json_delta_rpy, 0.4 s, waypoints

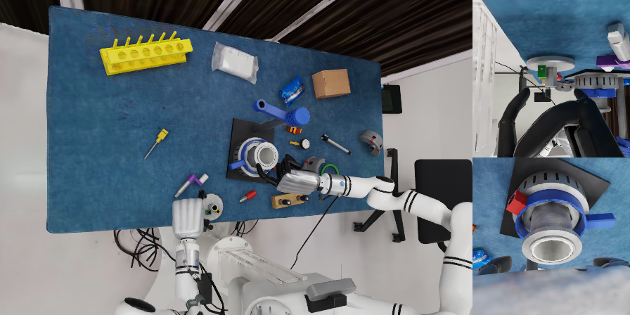R 392 7 143, 49 17 -85, -27 96 3, 92, tips -16 75 138, -27 154 147, -26 72 85, -38 80 64, -56 81 57. L 254 189 56, 8 -86 -50, 100 9 1, 61, tips 28 87 122, 48 142 139, 41 79 83, 54 82 67, 68 86 54. Camera 345 507 967, 6 -42 -91, -1 -91 42

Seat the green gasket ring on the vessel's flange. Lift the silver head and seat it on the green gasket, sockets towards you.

{"right": {"position": {"x": -13.2, "y": -74.0, "z": 6.1}, "rotation": {"roll": 2.4, "pitch": 10.6, "yaw": -15.1}, "grip": 1.00, "thumb": {"thumb_x": 0.0, "thumb_y": 0.3, "thumb_z": -0.1}, "index": {"index_x": 0.0, "index_y": -0.3, "index_z": 0.1}}, "left": {"position": {"x": 0.0, "y": -0.1, "z": 0.1}, "rotation": {"roll": 0.1, "pitch": 0.0, "yaw": -0.1}, "grip": 0.69, "thumb": {"thumb_x": -0.3, "thumb_y": 0.8, "thumb_z": -0.8}}}
